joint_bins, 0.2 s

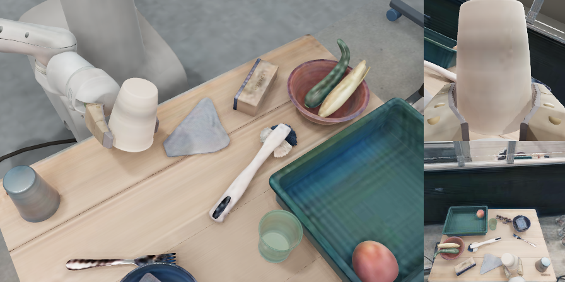R joints -78 96 73 122 -38 -41 -86, 384 -114 87, 99 15 9, 10 -91 39, 101. Camera 813 -235 707, -45 31 -84, 56 83 0

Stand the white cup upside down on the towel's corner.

125 127 119 124 98 138 208 155
